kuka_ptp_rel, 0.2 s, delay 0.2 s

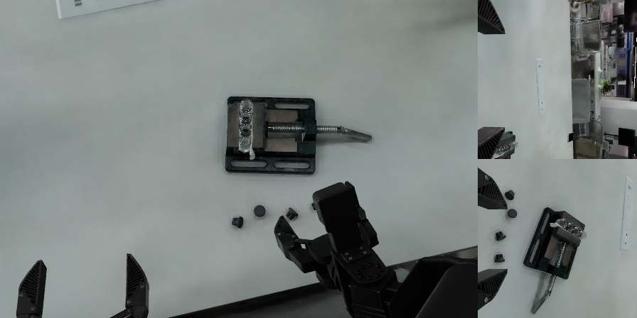R joints 12 -2 14 -144 -32 84 -37, 378 -95 117, 66 10 -75, 15 -99 1, 77. L joints 46 14 5 -149 13 22 0, 371 216 227, 96 -15 -24, -15 -99 2, 108. Camera 158 66 1095, 31 -7 -95, -22 -97 0

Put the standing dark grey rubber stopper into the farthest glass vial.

R: PTP_REL {A1 -4.55, A2 -0.01, A3 1.81, A4 8.29, A5 -9.03, A6 -2.41, A7 -8.69}
R: GRIP(71.2)
